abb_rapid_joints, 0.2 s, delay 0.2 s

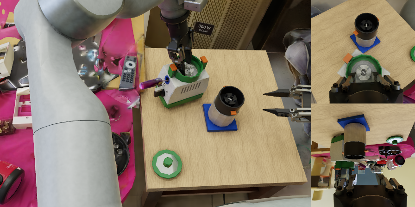R joints -124 -6 66 100 -110 -20 50, 410 -209 184, 26 90 -34, -96 28 0, 45. L joints -43 -82 101 -53 -56 -5 70, 554 -29 128, -20 -32 -93, -85 53 0, 35. Camera 3 205 869, 50 -16 -85, -9 -99 14
T_ROB_R: MoveAbsJ [-124.5,-6.0,65.5,99.9,-110.2,-20.3,50.2], vmax, fine, tool0;
T_ROB_R: g_MoveTo 45.2;
T_ROB_L: MoveAbsJ [-42.9,-82.0,101.2,-53.0,-56.3,-5.3,69.9], vmax, fine, tool0;
T_ROB_L: g_MoveTo 34.9;

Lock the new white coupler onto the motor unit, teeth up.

T_ROB_R: g_MoveTo 96.4;
T_ROB_L: MoveAbsJ [-42.9,-81.9,101.3,-53.3,-55.8,-5.3,69.3], vmax, fine, tool0;
T_ROB_L: g_MoveTo 50.2;
